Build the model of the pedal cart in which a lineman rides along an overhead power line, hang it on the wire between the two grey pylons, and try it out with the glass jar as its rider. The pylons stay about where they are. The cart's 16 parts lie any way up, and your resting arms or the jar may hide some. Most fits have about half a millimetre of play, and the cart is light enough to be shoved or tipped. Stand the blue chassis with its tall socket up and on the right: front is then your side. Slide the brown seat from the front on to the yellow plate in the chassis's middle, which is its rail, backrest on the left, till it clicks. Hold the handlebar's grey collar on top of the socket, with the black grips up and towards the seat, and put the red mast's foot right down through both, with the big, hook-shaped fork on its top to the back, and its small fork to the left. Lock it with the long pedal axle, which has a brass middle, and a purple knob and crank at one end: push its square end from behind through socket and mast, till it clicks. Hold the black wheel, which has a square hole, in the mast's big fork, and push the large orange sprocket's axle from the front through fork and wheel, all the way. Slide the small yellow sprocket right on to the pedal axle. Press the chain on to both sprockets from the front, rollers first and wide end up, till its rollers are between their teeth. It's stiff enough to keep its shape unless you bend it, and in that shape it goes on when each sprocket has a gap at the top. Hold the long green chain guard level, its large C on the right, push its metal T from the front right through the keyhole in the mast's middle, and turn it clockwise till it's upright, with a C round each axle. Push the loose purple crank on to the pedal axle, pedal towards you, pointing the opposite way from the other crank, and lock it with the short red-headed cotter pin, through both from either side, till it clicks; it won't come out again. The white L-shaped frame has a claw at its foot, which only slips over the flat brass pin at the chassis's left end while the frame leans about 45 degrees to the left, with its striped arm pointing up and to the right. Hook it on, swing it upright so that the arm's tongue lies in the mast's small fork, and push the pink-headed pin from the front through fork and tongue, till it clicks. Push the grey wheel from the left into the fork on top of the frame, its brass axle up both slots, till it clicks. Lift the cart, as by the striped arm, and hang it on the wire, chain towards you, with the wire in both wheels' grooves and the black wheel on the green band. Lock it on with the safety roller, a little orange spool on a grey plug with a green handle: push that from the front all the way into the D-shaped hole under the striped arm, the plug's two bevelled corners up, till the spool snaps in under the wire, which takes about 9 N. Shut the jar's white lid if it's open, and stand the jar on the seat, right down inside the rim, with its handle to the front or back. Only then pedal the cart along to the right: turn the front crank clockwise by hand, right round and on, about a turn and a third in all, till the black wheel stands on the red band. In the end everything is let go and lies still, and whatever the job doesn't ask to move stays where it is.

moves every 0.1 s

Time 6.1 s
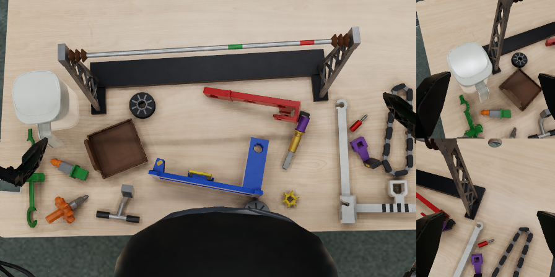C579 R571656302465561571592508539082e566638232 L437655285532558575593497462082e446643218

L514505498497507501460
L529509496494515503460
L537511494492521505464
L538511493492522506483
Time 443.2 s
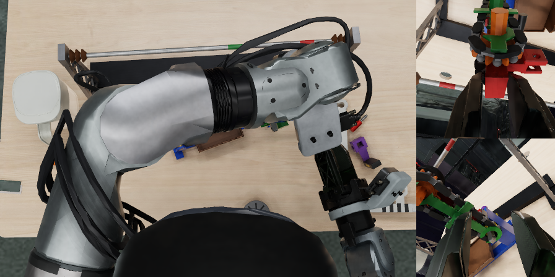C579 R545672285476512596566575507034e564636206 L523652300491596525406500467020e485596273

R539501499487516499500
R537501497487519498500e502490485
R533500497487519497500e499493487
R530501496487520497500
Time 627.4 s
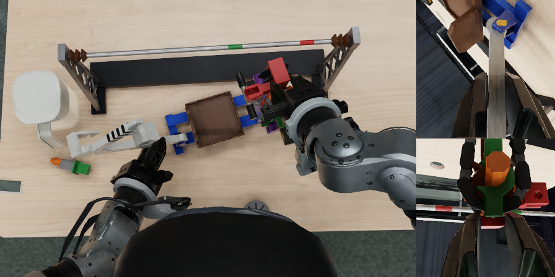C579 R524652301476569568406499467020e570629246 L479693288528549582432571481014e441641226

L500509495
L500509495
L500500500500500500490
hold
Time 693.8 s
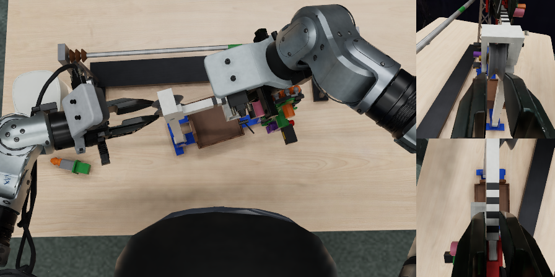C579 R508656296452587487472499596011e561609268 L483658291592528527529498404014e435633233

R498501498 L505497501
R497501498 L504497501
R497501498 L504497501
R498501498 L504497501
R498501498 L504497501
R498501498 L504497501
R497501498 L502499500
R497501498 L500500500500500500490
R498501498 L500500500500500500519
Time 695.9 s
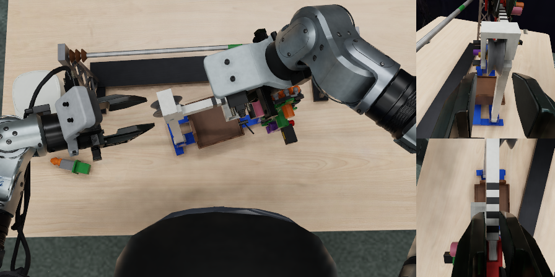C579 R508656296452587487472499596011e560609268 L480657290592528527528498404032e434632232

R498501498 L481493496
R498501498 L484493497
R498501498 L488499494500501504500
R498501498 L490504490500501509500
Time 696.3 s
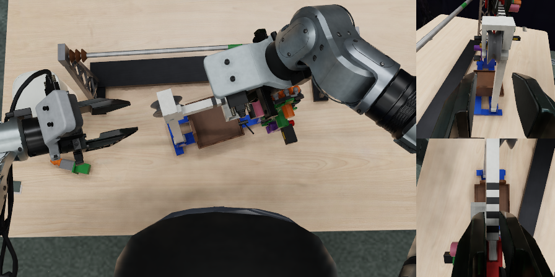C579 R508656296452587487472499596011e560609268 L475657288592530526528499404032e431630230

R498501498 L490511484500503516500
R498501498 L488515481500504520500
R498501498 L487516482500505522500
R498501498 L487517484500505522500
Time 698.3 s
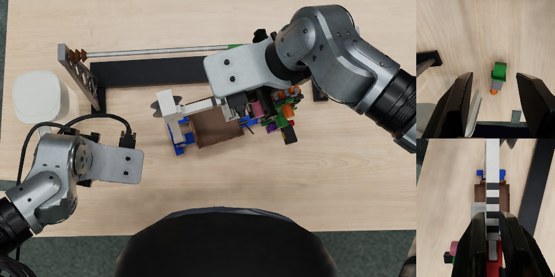C579 R507656296452587487472499596011e560609268 L453689277495600508486507401040e431626239

R498501499 L487512498499502517500
R499501499 L489510497500502515500
R499501499 L491509498500502514500
R498501498 L492509499500502514500
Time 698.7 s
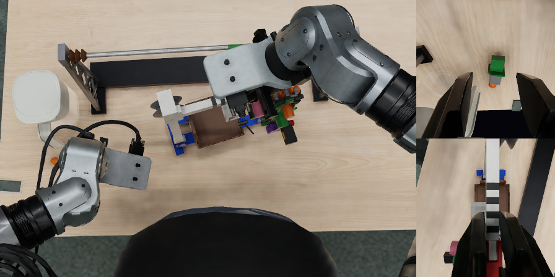C579 R507656296452587487472499596011e560609268 L451692276478597508482504402040e435629243

R498501498 L492508499500502512500
R499501499 L493507499500502512500
R499501499 L494507499500502512500
R499501499 L495505499500501509500
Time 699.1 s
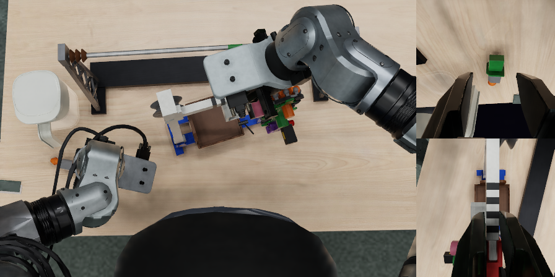C579 R507656296452587487472499596011e560609268 L450695275466594508479501402040e438632245

R498501499 L494503499500501507500
R498501499 L495502500501501506500
R499501498 L497501501501501504500
L498500501
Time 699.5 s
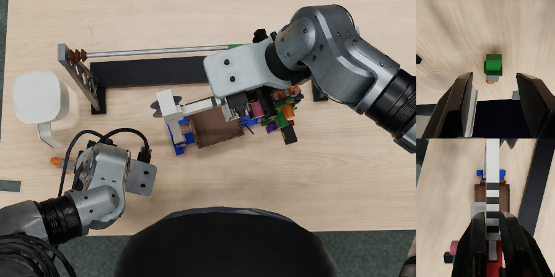C579 R507656296452587487472499596011e560609268 L449696275462592508478499402040e439633246

R498501499 L498499501
R499501499
R499501499
R499501499
R499501499
R499501499
R499501499
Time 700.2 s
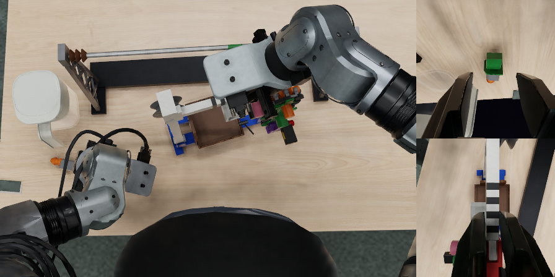C579 R507656296452587487472499596011e560609268 L449696275461592509478500402040e439633246

R499501499
R499501499 L496507501
R499501499 L494513502499499501500
R499501499 L495512500
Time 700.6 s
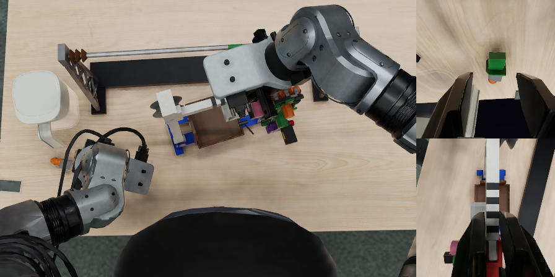C579 R507656296452587487472499596011e560609268 L447698276459591509478500403040e440634246

R499501499 L496512499
R499501499 L496511499
R499501499 L496512498
R499501499 L497510498
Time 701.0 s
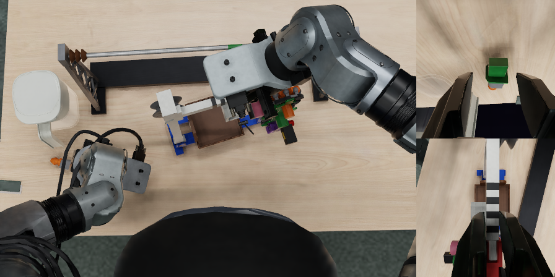C579 R507656296452587487472499596011e560609268 L446701276459591509478499402040e441635245

R499501499 L498510498
R499501499 L499509499
R499501499 L499509498
R499501499 L499507498
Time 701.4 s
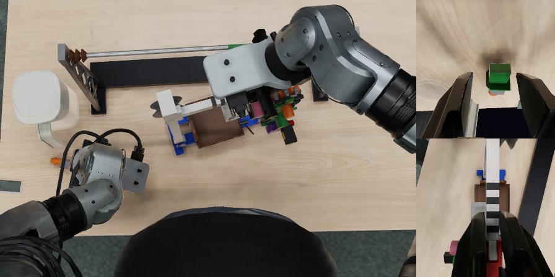C579 R507656296452587487471499596011e560609268 L445704277459591509478499402040e442636245

R499501499 L499506497
R499501499 L500505497
R499501499 L501504497
R499501499 L502503498499499498460
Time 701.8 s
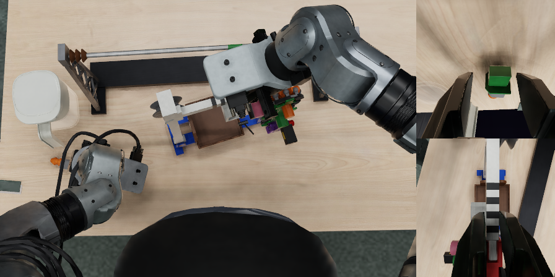C579 R507656296452587487471499596011e560609268 L444705277459591509478499402033e442636245

R499501499 L502502497499499498460
R499501499 L502502497499499499474
R499501499 L501502497499499499482
R499501499 L501502497499499499482
R499501499 L501502497499499499482
R499501499 L501502497
R499501499 L501502497
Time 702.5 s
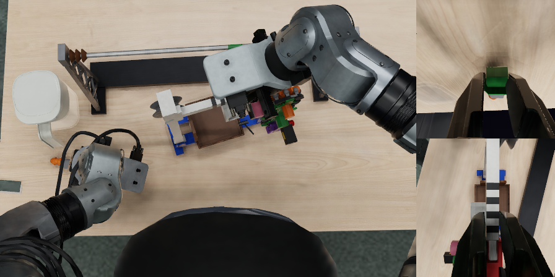C579 R507656296452587487471499596011e560609268 L444705277460591508478499402018e442636245

R499501499 L501502497
R499501499 L501502497
R499501499 L501501497
R499501499 L501501497
R499501499 L501501498
R499501499 L501501498
R499499499 L501496499
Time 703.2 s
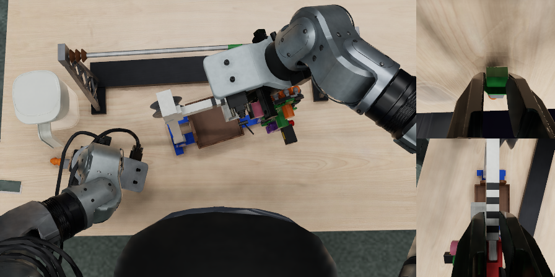C579 R507656296452587487471499596011e560609268 L444705277460591508479500402018e442636245

R500496499 L500491500
R500492499 L500484501
R499487500 L500479503
R499480501 L501478505
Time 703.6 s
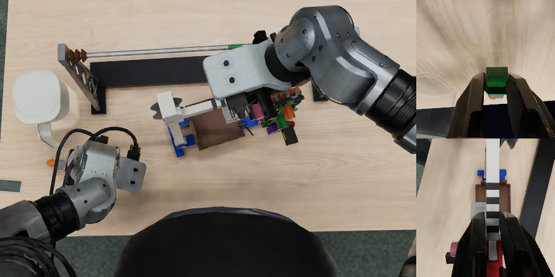C579 R508655295453587485472501596011e561608268 L444700276461592506480498402018e439634245

R499475502 L502480504
R499475506503504502490 L508483503505504499490
R498478511505508503490 L514484503509508497490
R494478513505513503490 L522482502513512494490
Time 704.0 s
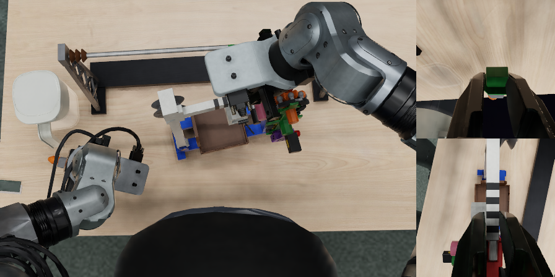C579 R508652294453587486478503597011e561606268 L447695276463592512475503403018e437631244

R492477514505516502490 L528479500514515492490
R481476514505514503490 L531477502516516490490
R471478514505511503490 L531477501516517489490
R464480512505505504490 L529478501516516489490
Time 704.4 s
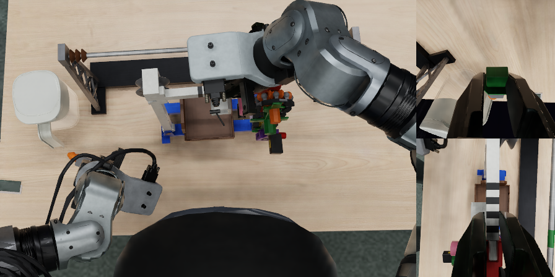C579 R501648296452587494492502600011e557605270 L456688275478592533460522411018e433629239

R465481512505502503490 L529478501517516488490
R474483513505502502490 L527479501517515488490
R480483513505502502490 L526480500517516487490
R488485512505502502490 L526480500517516487490
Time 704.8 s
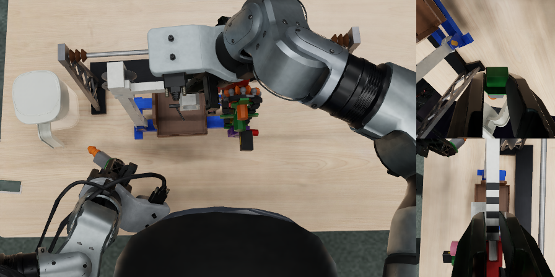C579 R492646297451587495493502600011e549604273 L464683274499586552450544425018e430626234

R491485511504502502490 L525481499516515487490
R494486510505501502490 L524481499516514486490
R496486509505500502490 L523482498516514486490
R497487508505500503490 L521483497515514485490
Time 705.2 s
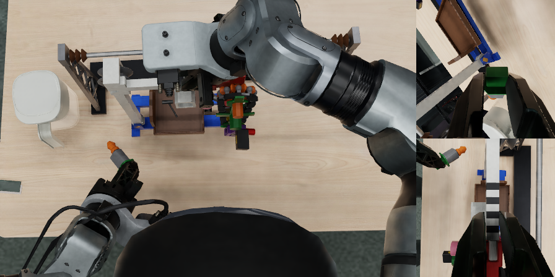C579 R491645298451587496495502600011e548604273 L472678274521573565448565444018e427622229

R497487508505500503490 L521483498515514485490
R497487508505500503490 L519484497514514485490
R497487507505500502490 L518485496514513485490
R497487507504500502490 L516485495513513485490
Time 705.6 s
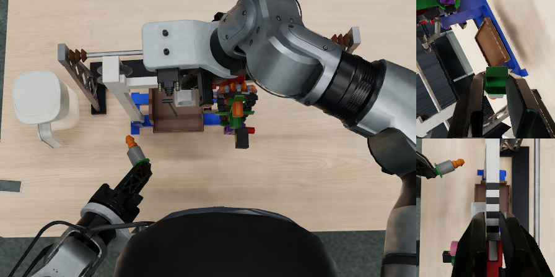C579 R491645298451587497495501600011e548604273 L478672273544555571454582465018e426618228

R497489506504500502490 L515484495513513485490
R497491506503499502490 L514484494512513485490
R497491506503499502490 L514484494511513484490
R498491506503500502490 L513483493510513484490
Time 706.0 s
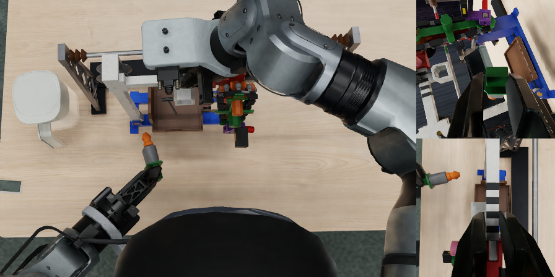C579 R491644299450587496495501600011e548604273 L483667272563533570467593485018e425617228

R497491505504500502490 L513482494510513483490
R497491505504500502490 L512482495509511485490
R497491505504499502490 L510485495507509487490
R498492505503499501490 L508487496505508489490
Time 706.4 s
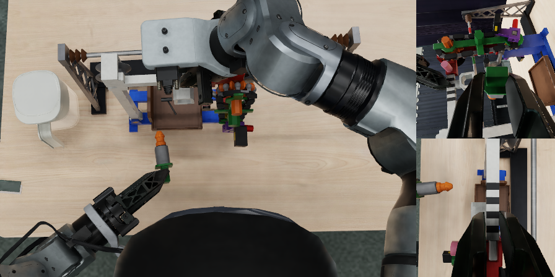C579 R491644299450587497495501600011e548604273 L487661271576514564483599498018e426618229

R498492505503499501490 L506490497504506492490
R498492505503500501490 L505492497503505494490
R498492505504500501490 L505492497502504494490
R498492505504500501490 L506491498502504494490
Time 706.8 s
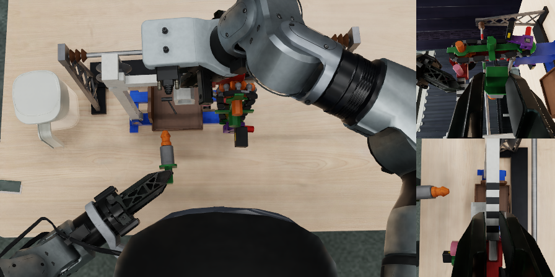C579 R491644299451587497496501600011e547604273 L488658271580506560491600502018e426619229

R498492505503499502490 L505493498502503495490
R497492505503499502490 L504494498502503496490
R497492505503499502490 L504494498502503496490
R498493506503500501490 L503495498501503497490
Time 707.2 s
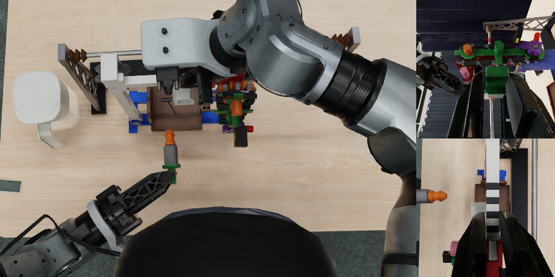C579 R491644299450587497495501600011e547604273 L489656270581501558496600504018e426619230

R498492506503500501490 L502497498
R498492505503500501490 L501498499
R498492505504499501490
R498492505504499501490
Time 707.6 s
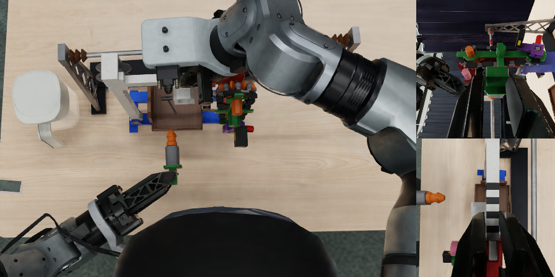C579 R491644299450587497495501600011e547603273 L490656270582500557497600504018e426619230

R498492505504499501490
R498492505504499501490
R498492505504499501490
R498494504503500501490
R499496503
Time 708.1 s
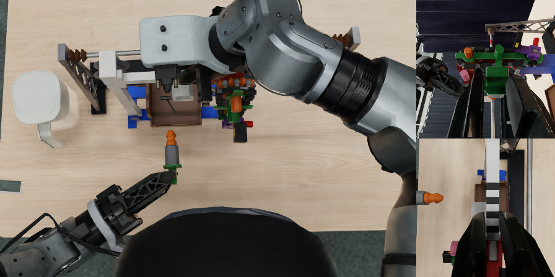C579 R491643300450587498495499600011e547603273 L490656270582500557497600504018e426619230

R499497502
R500498502
R500498502
R500498502
R500499505
R501500508501499501490
R502501513501498500490
